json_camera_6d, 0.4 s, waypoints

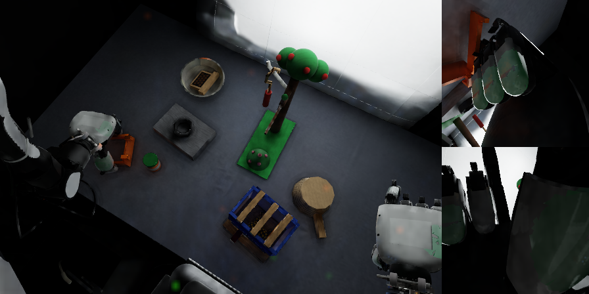R 317 135 530, 3 -12 99, -18 98 12, 89, tips 30 129 74, 31 14 82, 22 75 8, 38 73 -4, 53 71 -16. L -289 7 774, 38 35 86, 2 -93 37, 83, tips 22 -126 81, 23 -19 85, 19 -74 16, 36 -73 4, 52 -73 -8. Camera 740, 0 -37 -93
{"right": {"position": [0.317, 0.135, 0.530], "rotation": [0.983, 0.183, -0.006, -0.181, 0.976, 0.119], "gripper": 0.089, "thumb": [0.030, 0.129, 0.074], "index": [0.031, 0.014, 0.082], "middle": [0.022, 0.075, 0.008], "ring": [0.038, 0.073, -0.004], "little": [0.053, 0.071, -0.016]}, "left": {"position": [-0.289, 0.007, 0.774], "rotation": [-0.926, 0.123, 0.357, 0.020, -0.928, 0.372], "gripper": 0.083, "thumb": [0.022, -0.126, 0.081], "index": [0.023, -0.019, 0.085], "middle": [0.019, -0.074, 0.016], "ring": [0.036, -0.073, 0.004], "little": [0.052, -0.073, -0.008]}}

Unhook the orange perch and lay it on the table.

{"right": {"position": [0.318, 0.135, 0.530], "rotation": [0.983, 0.183, -0.006, -0.181, 0.976, 0.119], "gripper": 0.095, "thumb": [0.030, 0.129, 0.074], "index": [0.031, 0.014, 0.082], "middle": [0.022, 0.075, 0.008], "ring": [0.038, 0.073, -0.004], "little": [0.053, 0.071, -0.016]}, "left": {"position": [-0.289, 0.007, 0.774], "rotation": [-0.927, 0.121, 0.355, 0.018, -0.931, 0.365], "gripper": 0.095, "thumb": [0.022, -0.126, 0.081], "index": [0.023, -0.019, 0.085], "middle": [0.019, -0.074, 0.016], "ring": [0.036, -0.073, 0.004], "little": [0.052, -0.073, -0.008]}}
